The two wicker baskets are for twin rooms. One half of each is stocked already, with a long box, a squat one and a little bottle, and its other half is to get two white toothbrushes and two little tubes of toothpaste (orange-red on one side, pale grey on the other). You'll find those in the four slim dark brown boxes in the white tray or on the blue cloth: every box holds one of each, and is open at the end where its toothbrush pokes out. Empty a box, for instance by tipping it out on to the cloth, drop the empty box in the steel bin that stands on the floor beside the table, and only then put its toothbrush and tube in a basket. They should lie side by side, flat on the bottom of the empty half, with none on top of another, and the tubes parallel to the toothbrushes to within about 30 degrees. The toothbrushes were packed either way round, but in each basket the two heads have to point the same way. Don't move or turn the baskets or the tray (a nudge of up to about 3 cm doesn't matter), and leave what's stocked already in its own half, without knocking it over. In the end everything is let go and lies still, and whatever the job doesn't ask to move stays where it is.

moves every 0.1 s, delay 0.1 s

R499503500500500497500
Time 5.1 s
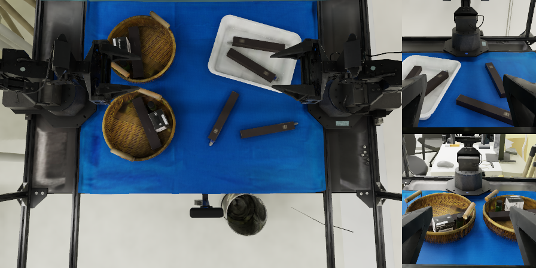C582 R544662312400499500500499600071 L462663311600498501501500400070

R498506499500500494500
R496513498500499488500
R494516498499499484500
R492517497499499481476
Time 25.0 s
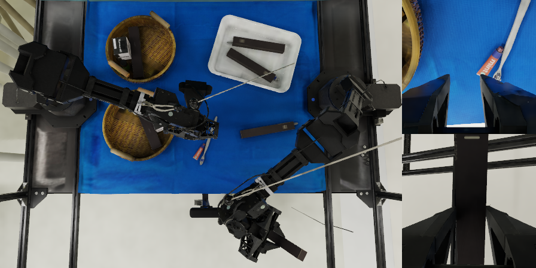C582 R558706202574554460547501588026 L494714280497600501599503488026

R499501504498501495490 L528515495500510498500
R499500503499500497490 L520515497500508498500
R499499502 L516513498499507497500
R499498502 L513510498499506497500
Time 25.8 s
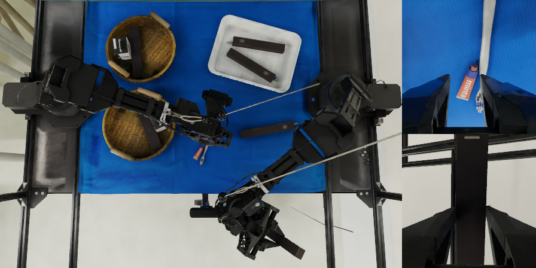C582 R557706203577549459547500588026 L503727278496600502596505472026

R501500500499500500514 L509498500499501497500
R500500500500500500512 L509499498499502497500
L509501499499502497500
L508498499499502497500
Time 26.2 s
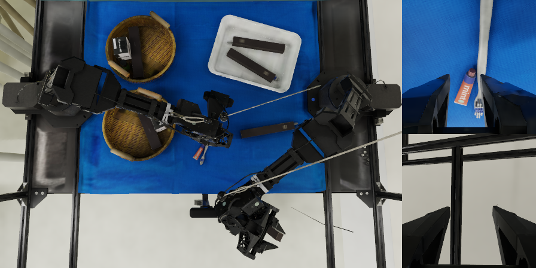C582 R557706203577549459547500588038 L504730278496600502596505471026

L508495499499502497500
L507493499500501497500
L506492499500501497500
L507491499499501497500
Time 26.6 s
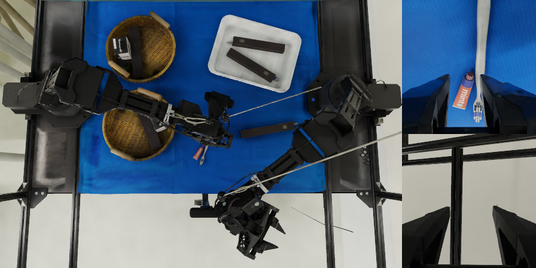C582 R557706203577549459547500588038 L504731278496600502595505470026

L506491499499501497500
L505492499
L504494499
L502495500
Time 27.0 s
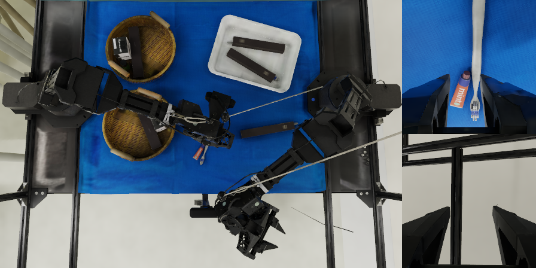C582 R557706203577549459547500588038 L505730278497600501595503470026

L502495500
L501496500
L501496500
L501496500
L500497500
L500498501
L500498500
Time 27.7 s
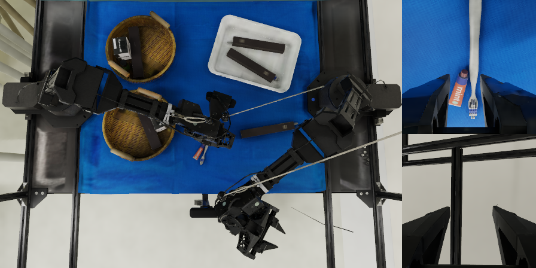C582 R557706203577549459547500588038 L506729278498600501595502470026

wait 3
L501505499
L504509500
L505516500
L506522499
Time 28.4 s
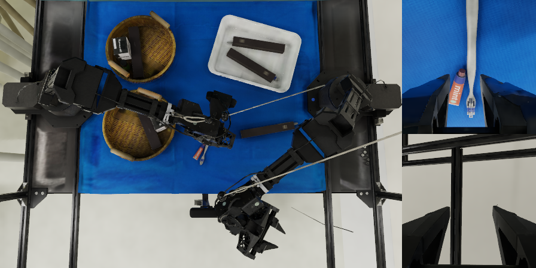C582 R557706203577549459547500588038 L507728278500600501595501470026

L504526499
L502523500
L501520500
L500519500
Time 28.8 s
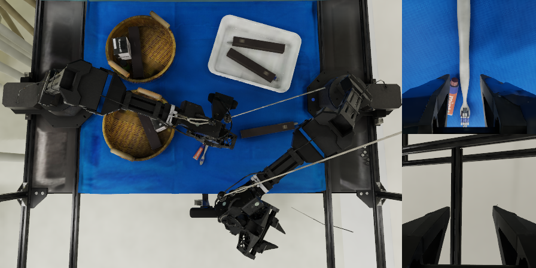C582 R557706203577549459547500588038 L508733278500600501595500470026

L499520501
L499521501
L498520501
L497519501
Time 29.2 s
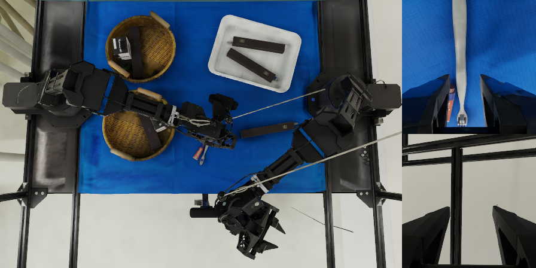C582 R557706203577549459547500588038 L509735278501600500595499470026

L497519501
L496518502501501503500
L496516502501501503500
L495515501501501503500
